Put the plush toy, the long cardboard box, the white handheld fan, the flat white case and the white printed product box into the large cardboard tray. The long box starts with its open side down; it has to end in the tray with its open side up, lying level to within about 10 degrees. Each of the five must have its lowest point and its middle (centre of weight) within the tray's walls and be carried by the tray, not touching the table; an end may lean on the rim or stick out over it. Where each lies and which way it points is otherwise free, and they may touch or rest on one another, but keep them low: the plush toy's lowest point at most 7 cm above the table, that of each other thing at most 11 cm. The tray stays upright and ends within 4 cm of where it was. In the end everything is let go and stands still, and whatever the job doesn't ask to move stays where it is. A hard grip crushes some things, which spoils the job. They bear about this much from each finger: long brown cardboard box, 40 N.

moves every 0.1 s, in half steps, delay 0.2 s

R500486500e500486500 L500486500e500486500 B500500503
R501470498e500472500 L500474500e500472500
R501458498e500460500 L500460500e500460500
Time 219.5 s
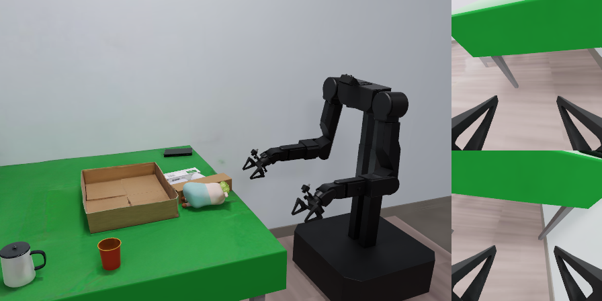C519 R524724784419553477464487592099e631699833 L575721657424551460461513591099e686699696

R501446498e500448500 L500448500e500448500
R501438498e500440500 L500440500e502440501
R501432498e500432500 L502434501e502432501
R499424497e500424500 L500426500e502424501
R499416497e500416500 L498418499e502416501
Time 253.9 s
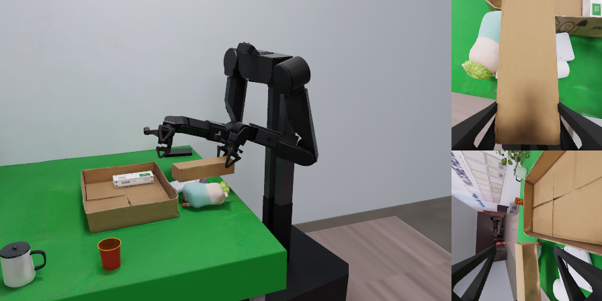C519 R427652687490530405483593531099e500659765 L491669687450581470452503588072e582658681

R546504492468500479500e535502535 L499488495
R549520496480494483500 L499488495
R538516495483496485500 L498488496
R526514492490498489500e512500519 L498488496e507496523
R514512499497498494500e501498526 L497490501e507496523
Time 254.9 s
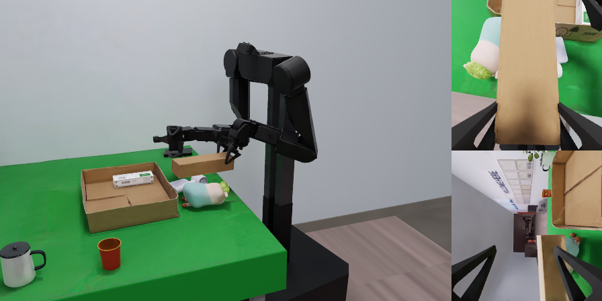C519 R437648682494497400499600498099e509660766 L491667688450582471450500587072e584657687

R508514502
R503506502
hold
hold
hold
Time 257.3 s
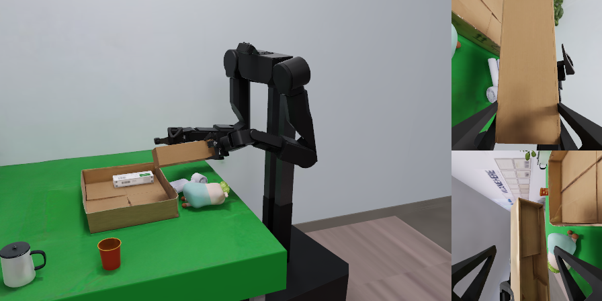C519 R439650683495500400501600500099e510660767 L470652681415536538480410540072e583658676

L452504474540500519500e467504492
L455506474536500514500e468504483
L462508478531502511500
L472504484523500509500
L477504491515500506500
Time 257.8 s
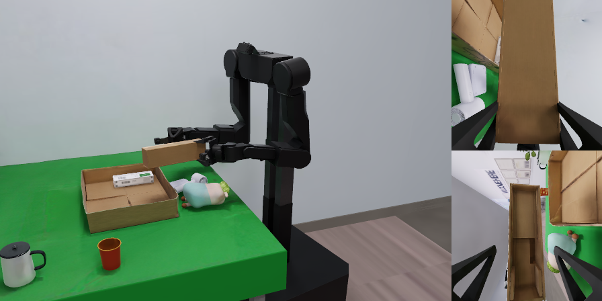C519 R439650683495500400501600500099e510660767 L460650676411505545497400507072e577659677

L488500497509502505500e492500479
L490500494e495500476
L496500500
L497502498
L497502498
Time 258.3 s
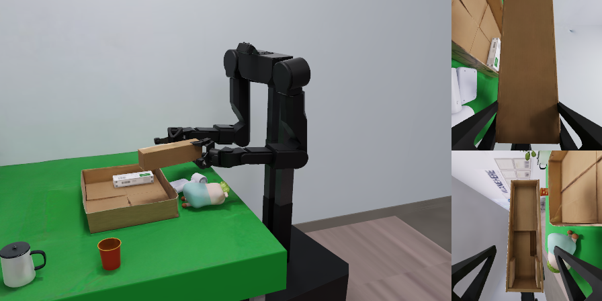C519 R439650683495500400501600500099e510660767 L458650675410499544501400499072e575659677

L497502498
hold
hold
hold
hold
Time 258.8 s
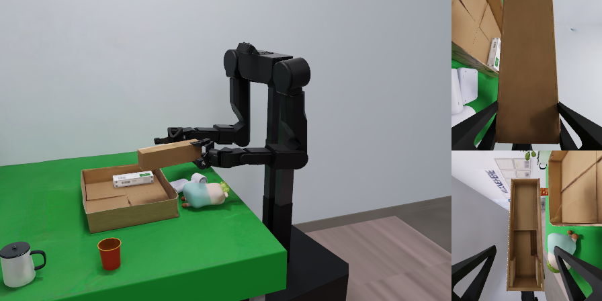C519 R439650683495500400501600500099e510660767 L458650674411500545500400500072e575659676

hold
R501498491
R502498485501500503500
R504496465e480498502
R506494450499498502500e472498497
R514498448499494502500
R506492450
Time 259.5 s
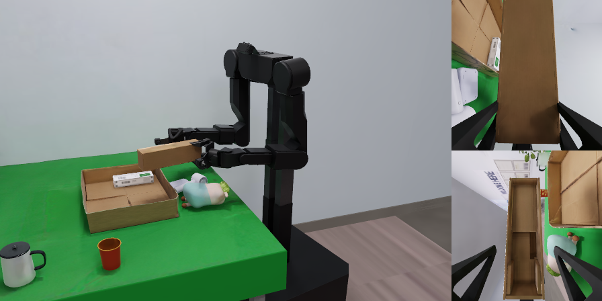C519 R441651678495501400500600501099e509660767 L457650674411500545500400500072e574659676

R507490448
R514486445e475498488
R508488458e468496502
R505492475501494503500
R494494490500498500495
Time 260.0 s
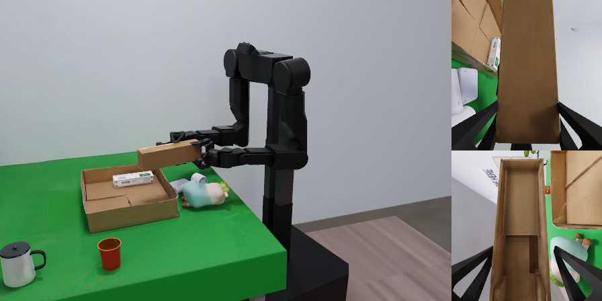C519 R444651667496501400500600501099e507660765 L457650674411500545500400500072e574659675

R493492491497500501495
R494492494497500501491
R494492494497500501491
R494490494497500501491
R494490494497500501491
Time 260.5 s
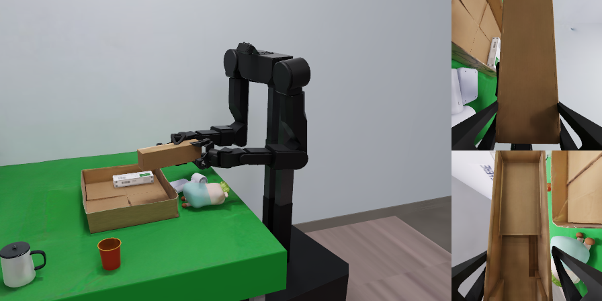C519 R444652667496501400500600501087e505660766 L457651674411500545500400500072e574659675

R494492494498500499491
R498496496500500500491
R498498499500500500491
R498498499500500500495
R498498499500500500495
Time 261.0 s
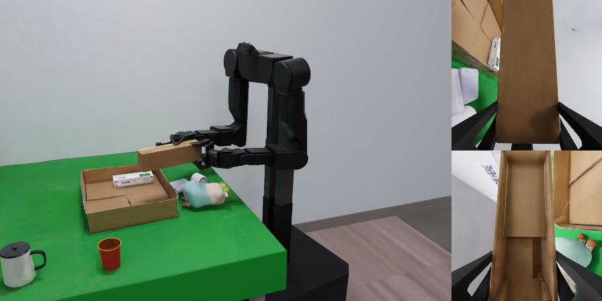C519 R443651667496501400499600501077e504660765 L457651674411500545500400500072e574659675

R498498499500500500495
R498498499500500500505
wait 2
L502498501500500500528
L500498500500500500528
L501500498500500500518
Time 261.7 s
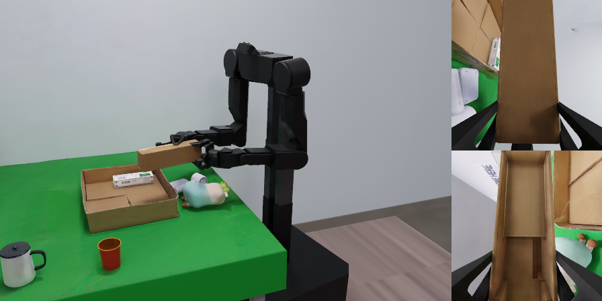C519 R443651666496501400500600501077e504660765 L457650674411500545500400500081e574659675

R502496501
R502496501
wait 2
R497498501 L508502495
R494498499 L514502492
R484498495 L531502483
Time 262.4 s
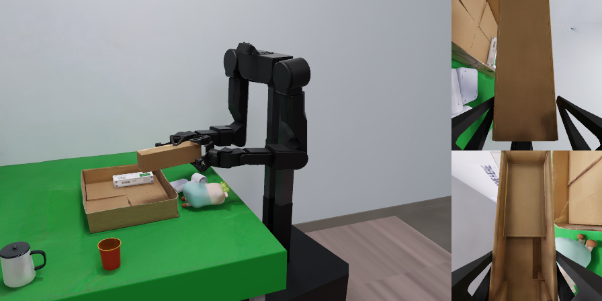C519 R443651666496501400500600501077e502659765 L458650674411499546501400500098e576659675

R476498490e460494509 L546500476
R464500486507502504500e444490509 L556508468491498495500e557488473
R463512488518498508500 L553510466484500491500e555486465
R462512485523500511500 L540510472472504488500
R463512483530502516500 L526512476465504489500
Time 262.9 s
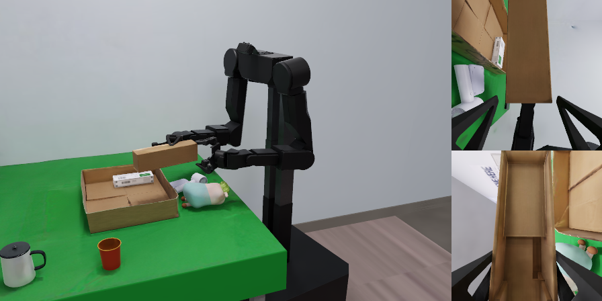C519 R437651664495504400498600505077e495658765 L467651669412504547498400505098e582657670

R465514484535502519500 L519514479461506487500
R467510485538502522500 L514516480456508484500
R468508483540502523500 L507508483455508485500
R470504484540500523500 L504504481456508488500
R471500483537500524500 L507506483459510487500
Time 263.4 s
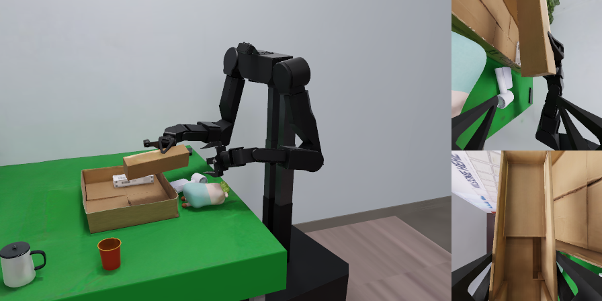C519 R428658661489537408485591538077e481654763 L472657662416534543484410540098e587654657

R467502485537502524500 L508510482458510485500
R470510484541502522500 L507508481455508485500
R467516485543500521500 L505506484457508486500
R467516485542500520500 L507508488459510487500
R463518488542502520500 L507510483457510486500
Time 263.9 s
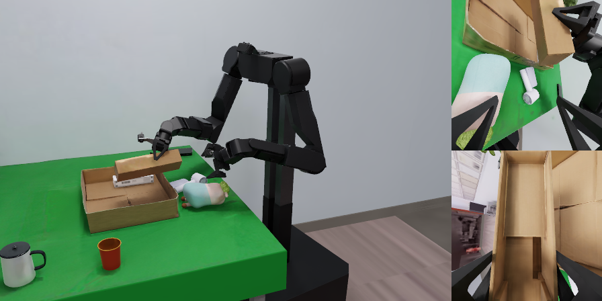C519 R420659657477564426470567568077e466647756 L474662657427561530476435572098e585650644

R465522489543502521500 L508512482458510485500
R466522487543504521500 L505510484458510485500
R467520485543504521500 L506510482458508485500
R473518479543502518500 L506510485460510486500
R475526483539502516500 L505510487463508488500
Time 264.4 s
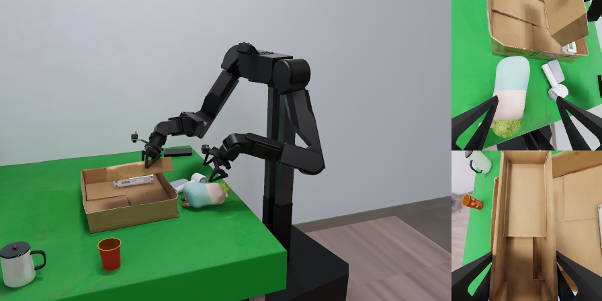C519 R410663655461580455463531588077e454636745 L477667651439579507475472593098e580647634

R472534488537502517500 L504512486468506488500e480494486
R480554495528502512500 L502510492479504492500
R485564498521504508500 L501510491487502495500
R494576503514504504500 L501506494491502495500
R499580502509502501500 L499502495
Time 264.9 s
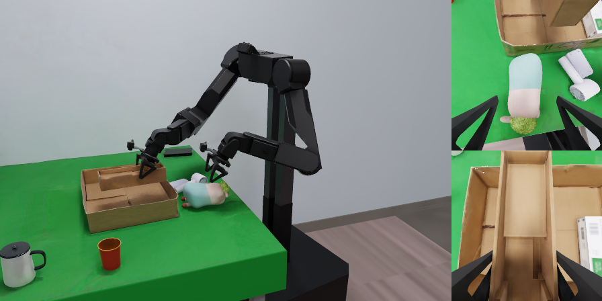C519 R405672652450584477463503593077e451628733 L478669648446583490478497597098e576645630

R506580506505502496500 L499500495
R507578511503504495500 L499502495
R510566515503504495500 L499502495
R511552513504502493500 L499500495
R508532507 L499500497e495492488
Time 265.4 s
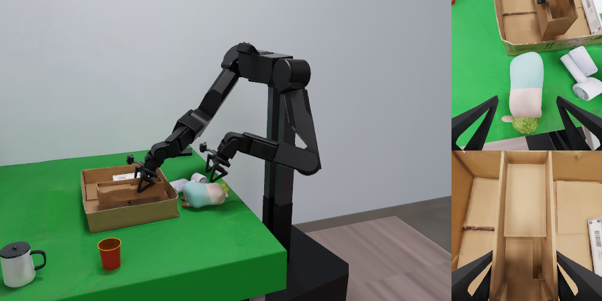C519 R403686651447583479462499592077e455629728 L478669648447584489479499598098e576645629

R507520504 Le496492486
R506512501
R507510500
R506508501
R506508501
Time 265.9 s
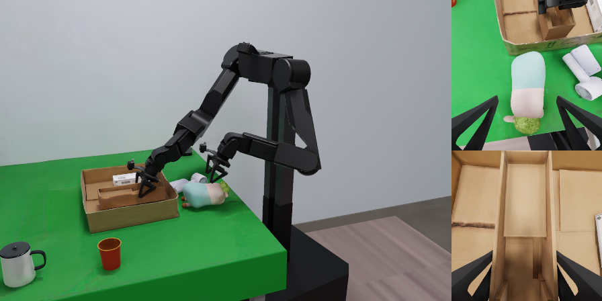C519 R403689652448583480462498592077e456630727 L478669647447584488479500598098e575644628

R507506500
R507506500
R506506501
R505506503
R502506504
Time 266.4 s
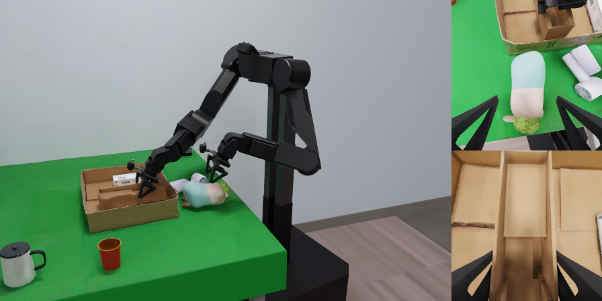C519 R404690652449584480462499592077e456630727 L478670648447584489479500598098e575644628

hold
hold
hold
hold
R500498500500500500523 L496508500
R501498498500500500523 L490516497500500496500
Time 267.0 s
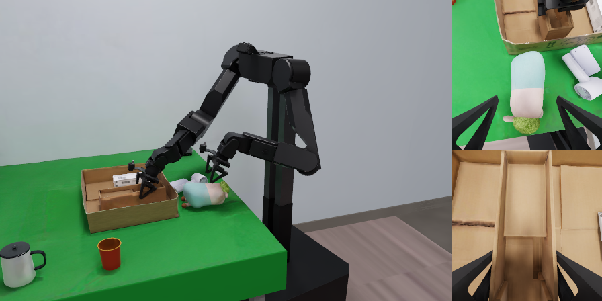C519 R404691652449584480462499593077e456630727 L478669648447584489479500598098e574644628

R502494501500500500515 L489538498503500488500
R502490501 L484552500504500486500
R502470504 L490564506505502484500
R503454506 L493564512505502487500
R502430508497498505500 L496554511505500491500
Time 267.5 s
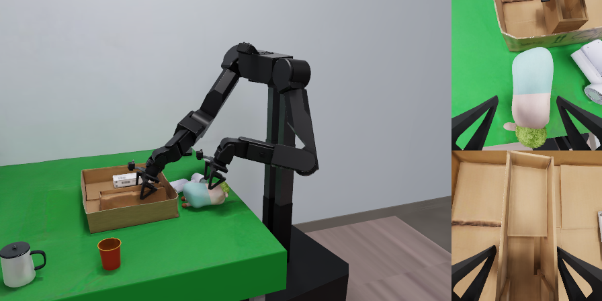C519 R406689652451585481464500593099e455630729 L477679645455589490479501598098e572644628

R507420511499496506500 L496546511503500495500
R528426516497490505495 L496532511
R543438525497488505495 L500522512
R567468544497486505491e488518572 L499510513503500499495
R586492555497482505491 L498506515504502500495
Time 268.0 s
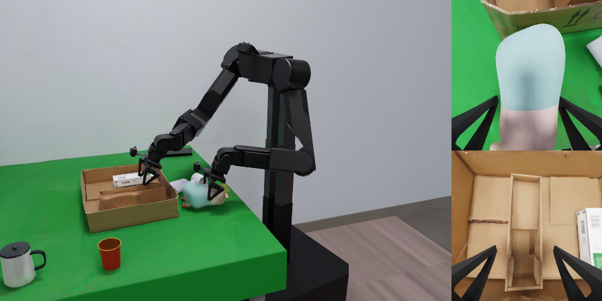C519 R409673657451585480462500593094e452631737 L476688645459590489479502598098e570645629

R600504563500478504491 L498504515504502500491
R601506564499480502495 L499502513503500499491
R601502562498480503500 L499502513502500501491
R599504565498480503500 L497500512502500501491
R602510567497480501500 L498494511503500499491
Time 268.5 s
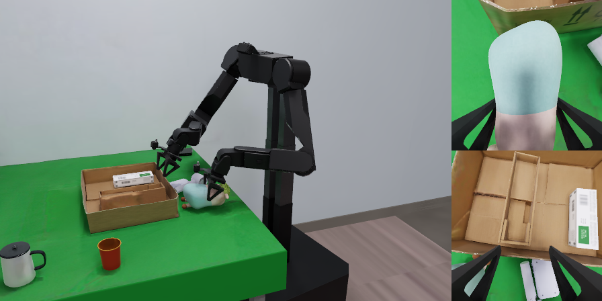C519 R430673672451583473452500588082e454637756 L476689645459591491479501598085e570645629

R601514569498480499500e536528577 L499486506500500500491
R601516569500480500500 L498464503499500502491
R603518570501482498500 L496444502500500504495
R593516564500484500500 L493420500497502517495
R583512556498484499500 L490406494493502524495
